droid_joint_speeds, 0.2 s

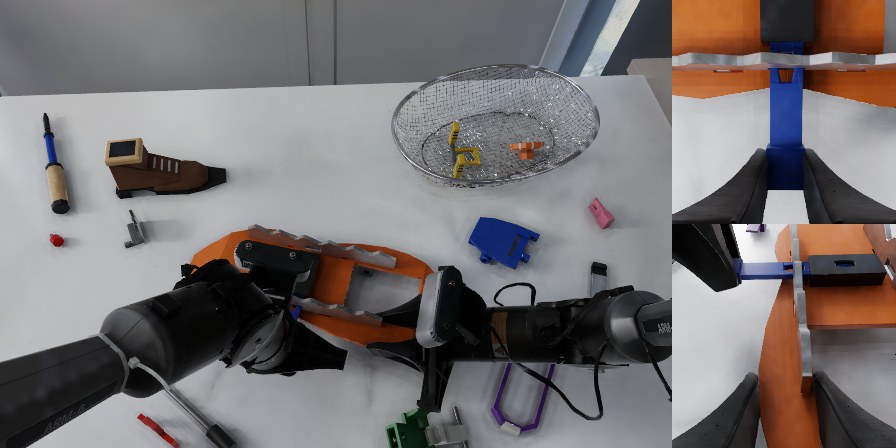R joints 10 123 -46 -77 -56 20, 334 -69 37, 24 84 -49, 96 -27 0, 32. L joints -44 111 -67 8 36 -33, 317 51 47, 25 -7 -97, -29 -96 -1, 22. Camera 83 -6 643, 56 -2 -83, -3 -100 0

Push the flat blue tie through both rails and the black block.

[0.00, 0.00, 0.00, 0.00, 0.00, 0.00, 1.00, 0.02, 0.07, -0.10, -0.02, 0.04, 0.04, 1.00]
